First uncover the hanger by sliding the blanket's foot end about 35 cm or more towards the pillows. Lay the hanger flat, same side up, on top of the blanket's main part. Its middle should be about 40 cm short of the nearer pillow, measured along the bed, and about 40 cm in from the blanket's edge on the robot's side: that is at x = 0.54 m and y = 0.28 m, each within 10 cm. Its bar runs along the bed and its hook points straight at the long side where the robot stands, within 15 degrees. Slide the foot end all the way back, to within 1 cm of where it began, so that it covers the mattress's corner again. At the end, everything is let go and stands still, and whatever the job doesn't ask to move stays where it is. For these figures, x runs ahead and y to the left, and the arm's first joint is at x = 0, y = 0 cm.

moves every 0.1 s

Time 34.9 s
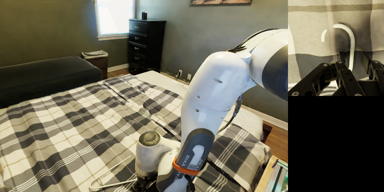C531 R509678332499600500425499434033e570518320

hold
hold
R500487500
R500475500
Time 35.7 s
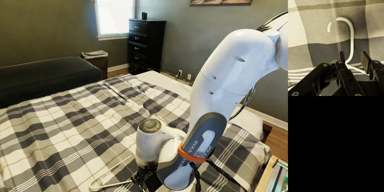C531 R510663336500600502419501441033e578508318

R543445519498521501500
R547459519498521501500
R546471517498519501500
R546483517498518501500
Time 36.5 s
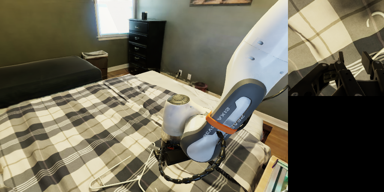C531 R536648348503600500403503474041e597493317

R539496521500518504517
R539496522500518504508
R540496522500518504500
R538496522500518504500
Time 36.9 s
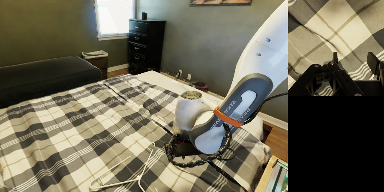C531 R549648354503600499400503491053e602490318

R539496523501518504500
R539496524501518504500
R538496523501517503500
R539496524501518503500
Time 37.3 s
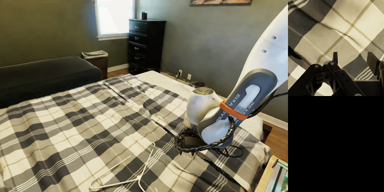C531 R561647361503600499400503508053e607488320

R539496525502518503500
R538497525502518504500
R539497525502518504500
R540497526502518503500
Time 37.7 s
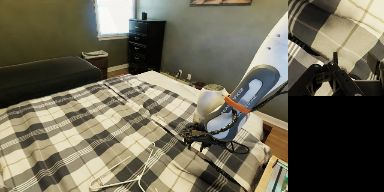C531 R572647366502600498403503524053e611487321

R539496526502517503500
R539496527503517503500
R539496527503518503500
R538497527503518503500
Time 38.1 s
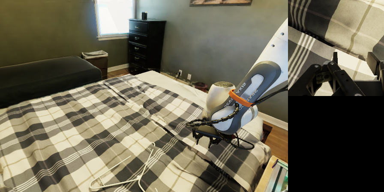C531 R586647373502600498409503542053e616486323

R540497527503518503500
R541497528503518502500
R540497528503517502500
R541497528503517502500
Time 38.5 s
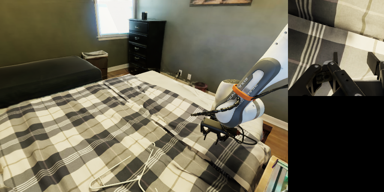C531 R596646379502600498417503555053e619486324

R541497528503518502500
R540497528502517502500
R541497530502516501500
R542497531502515501500
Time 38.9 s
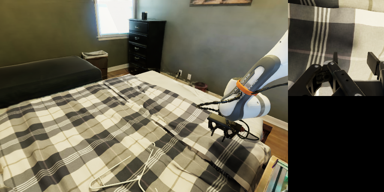C531 R610646386501600499429502570053e622486326

R541497531502514501500
R543499531501509501500
R544500532501504501500
R544501532
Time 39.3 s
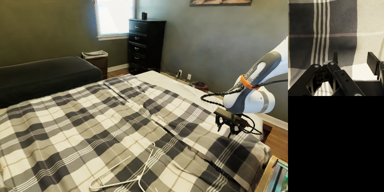C531 R620644392500600499437500577053e625486328

R545510532
R543518531
R539523529
R529523523
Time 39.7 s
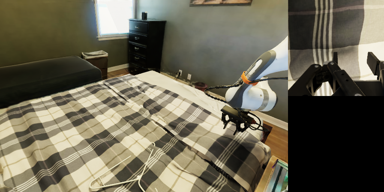C531 R633646399499600500438499578053e626488333

R520526519
R513527516
R511528515
R511526516
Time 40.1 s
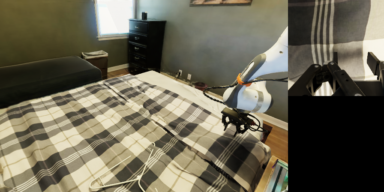C531 R635651400498600498437501578053e625492340

R512524515502498498500
R512521515502498498500
R511519514503498499500
R510518514503499499500
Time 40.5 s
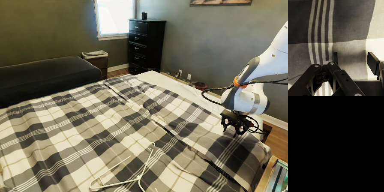C531 R636655401499600497437502578053e624495345

R510518513503499499500
R510516512503499499500
R509514511503498499500
R508511511503498499500
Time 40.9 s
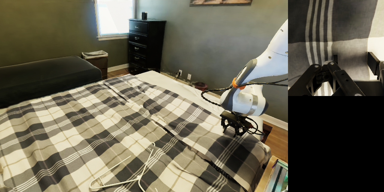C531 R637657402499600497437502578053e624496347

R507509510503498499500
R507508510503499499500
R506508509503499499500
R506507507
